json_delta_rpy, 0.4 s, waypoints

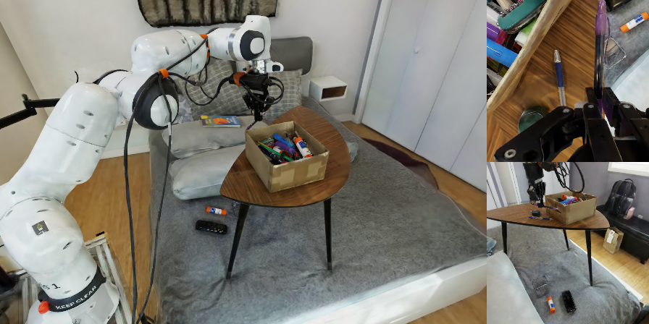R 722 182 104, -2 -9 -100, -34 94 -8, 8. Camera 138 -533 552, 47 66 -58, 81 -58 -1

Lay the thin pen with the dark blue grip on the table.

{"arm": {"position": {"x": 16.9, "y": -4.8, "z": -59.4}, "rotation": {"roll": -1.8, "pitch": 0.2, "yaw": 6.4}, "grip": 0.00}}
